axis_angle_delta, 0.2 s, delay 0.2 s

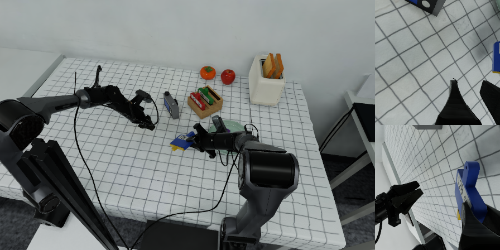R 290 -118 99, 27 75 -60, -32 -51 -80, 14. L 340 60 99, 18 -45 -87, -58 -77 28, 34. Camera -158 -172 766, 61 9 -78, 16 -99 1

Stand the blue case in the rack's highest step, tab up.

right position: 2.3 -1.1 2.9; rotation: -0.70 -0.71 0.08 14.2; gripper: 0.0
left position: 0.4 7.4 0.3; rotation: 0.57 -0.81 0.14 14.7; gripper: 3.4
